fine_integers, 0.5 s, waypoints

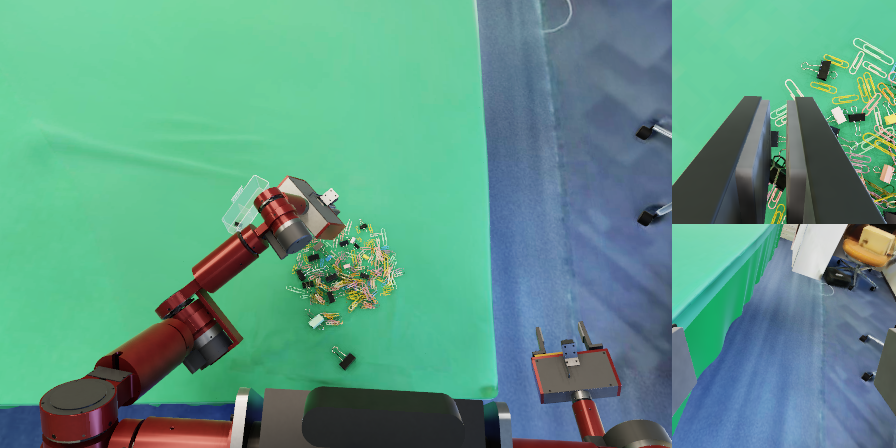R 289 -426 100, 93 2 -37, 13 -95 27, 78. L 544 85 110, 33 -40 -85, -75 -66 2, 6. Camera 7 46 1262, 40 2 -92, 5 -100 0
28908,-42583,9972,24489,3911,16736,7762,54390,8516,10972,25662,-11422,7128,603

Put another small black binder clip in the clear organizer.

28908,-42584,9972,24488,3911,16736,7762,55499,25326,11101,27850,-7949,6949,217
